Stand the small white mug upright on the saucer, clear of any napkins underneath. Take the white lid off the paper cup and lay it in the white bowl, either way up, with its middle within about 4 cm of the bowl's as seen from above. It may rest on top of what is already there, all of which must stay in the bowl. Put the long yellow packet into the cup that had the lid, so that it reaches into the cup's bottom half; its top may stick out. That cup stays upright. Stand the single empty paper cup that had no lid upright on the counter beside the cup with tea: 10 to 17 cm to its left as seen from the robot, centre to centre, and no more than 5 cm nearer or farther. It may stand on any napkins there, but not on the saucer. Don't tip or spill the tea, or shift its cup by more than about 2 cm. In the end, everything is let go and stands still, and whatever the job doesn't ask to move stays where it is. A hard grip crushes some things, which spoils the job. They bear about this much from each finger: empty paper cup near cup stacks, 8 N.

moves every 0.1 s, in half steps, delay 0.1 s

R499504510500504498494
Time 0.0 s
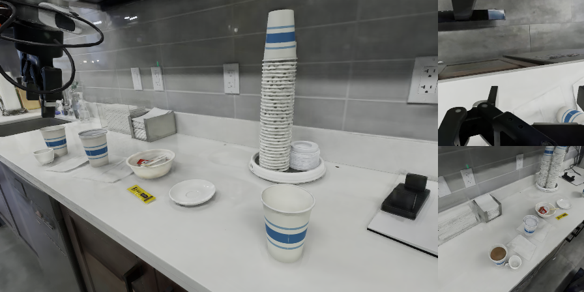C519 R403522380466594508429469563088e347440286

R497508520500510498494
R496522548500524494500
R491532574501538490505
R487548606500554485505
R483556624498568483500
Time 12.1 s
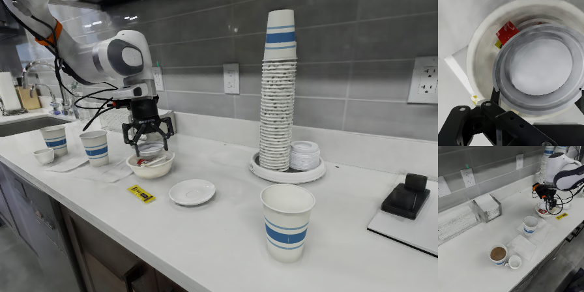C519 R444569427507599487589500545083e392445343

R503536503
R506532508
R509526513
R511520515
R511516515
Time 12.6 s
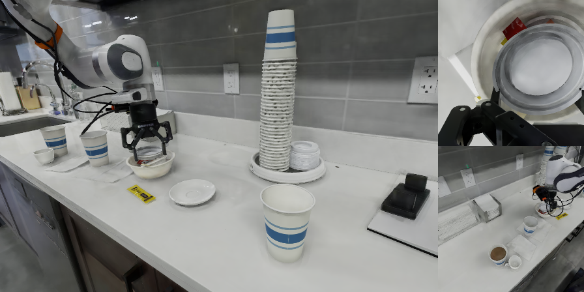C519 R443571425506599486589501546083e392446343

R511514515504502499514
R511514515504502499506
R509514513504502499506
R508510510
R504506507
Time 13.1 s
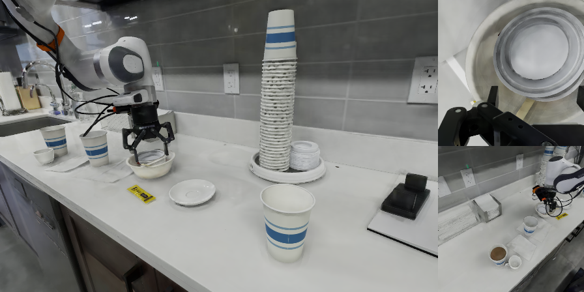C519 R444573426506599487589500545088e393446343

R503500505
R501498502
R501496502
hold
hold
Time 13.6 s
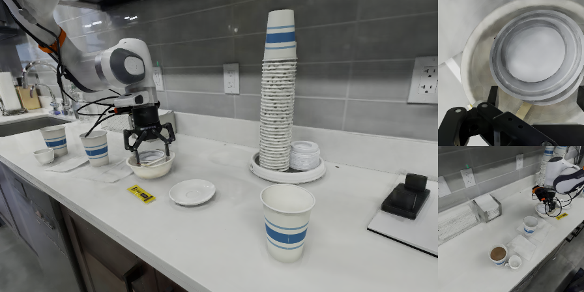C519 R444573427507599488589499545088e393447344

R501484496
R502470492
R503450488
R500434484496498501500
R516430463492496500500
R528432445490494499500
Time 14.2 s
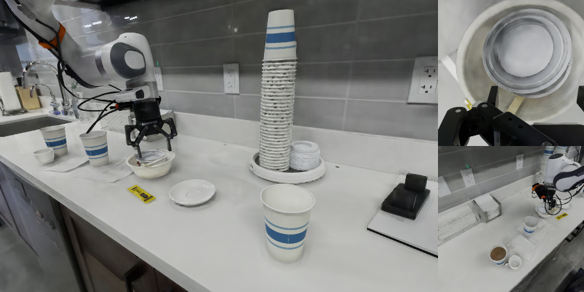C519 R447568428509599488590498544088e392446343

R560444412484490498500
R587452386481486495500
R609462365477484494500
R619468355477484492500
R620472351475482492500
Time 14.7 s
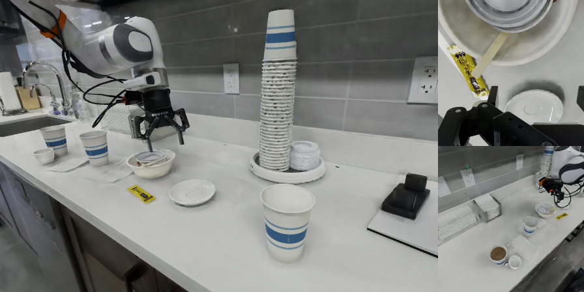C519 R464560411515596478587497549088e391444338

R618474353475482492500
R616474354475482492500
R615474358475482492500
R616474360477482492500
R617476363477482492500
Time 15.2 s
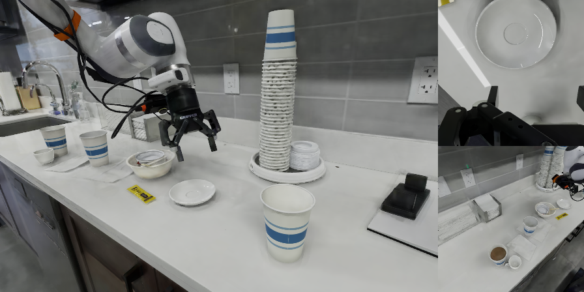C519 R489557384525590466583498556088e394443334

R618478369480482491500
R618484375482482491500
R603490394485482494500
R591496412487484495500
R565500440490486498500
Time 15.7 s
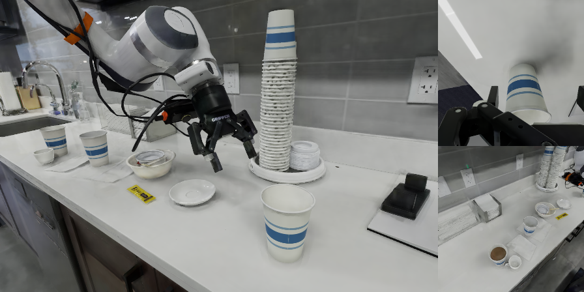C519 R508553363534584458579498561088e397444331

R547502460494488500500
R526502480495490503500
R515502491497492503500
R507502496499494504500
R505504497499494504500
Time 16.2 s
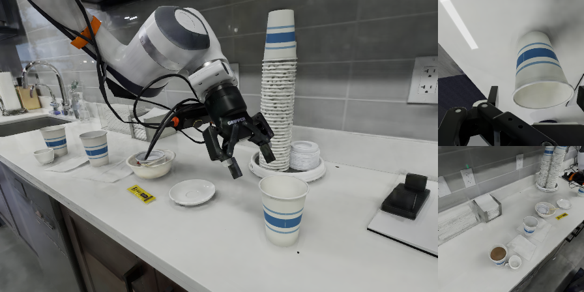C519 R515553357538582456577498563088e399445331

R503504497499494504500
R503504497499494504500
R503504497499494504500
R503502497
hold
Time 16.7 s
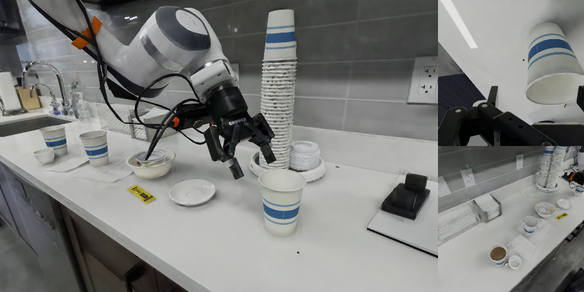C519 R516553356538582456576500565088e400445331

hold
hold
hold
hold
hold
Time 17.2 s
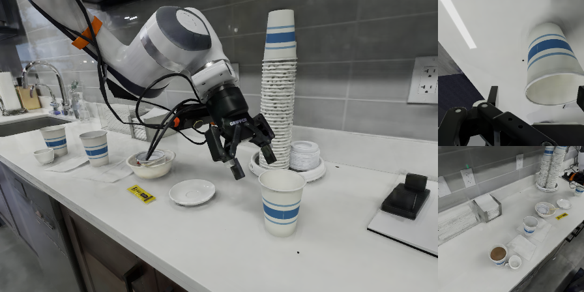C519 R516553356538582457575500566088e400445331

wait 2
R497500512500496500500
R496500524500490500500
R495502544500480500500
R493504560500470500500
R498524547500472500500
R501544527498480500500
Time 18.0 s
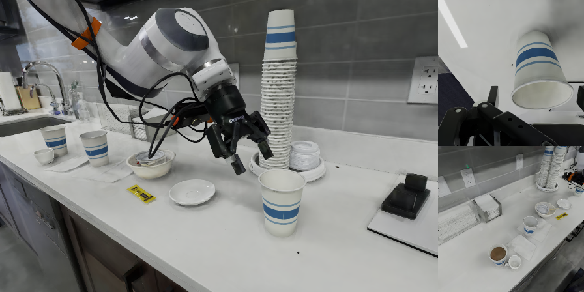C519 R516553364542582462567499574088e401446331

R508564500498488500500
R516576486498494500500
R525572475
R531564469
R535544470
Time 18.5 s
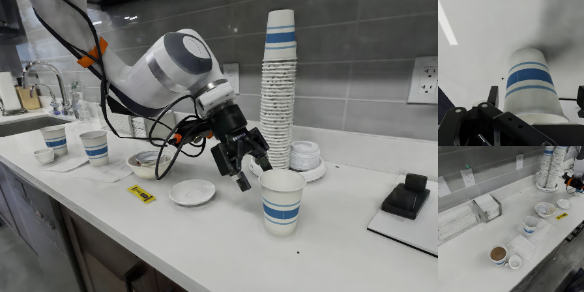C519 R518564363543583464563501578088e405449333

R538528473
R537514476
R534506482
R523502489
R514502493
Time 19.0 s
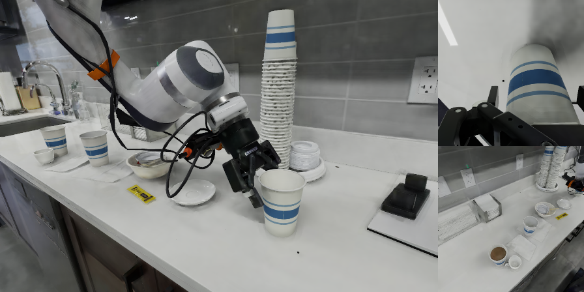C519 R524569358543583464564500577088e409452333

R509500498
R504500499
R505500497
R505500497
hold
hold
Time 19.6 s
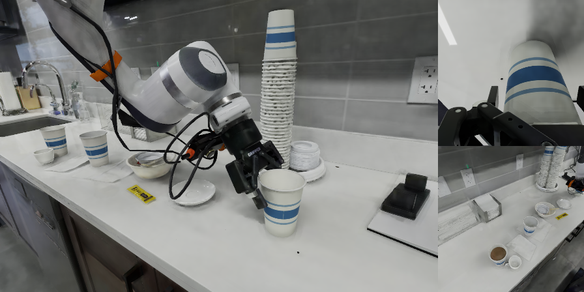C519 R525569358544582464563500577088e410452333

hold
R499500504
R497500503
hold
hold
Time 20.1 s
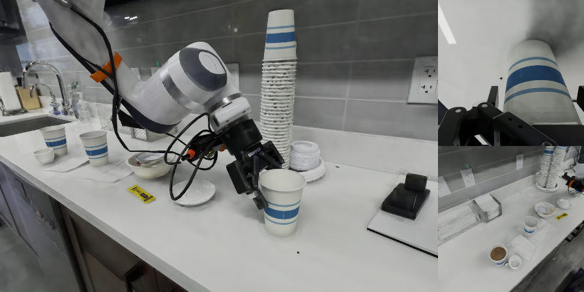C519 R525569358544582464563500578088e410452333

hold
hold
hold
hold
hold
R498500500500500500490
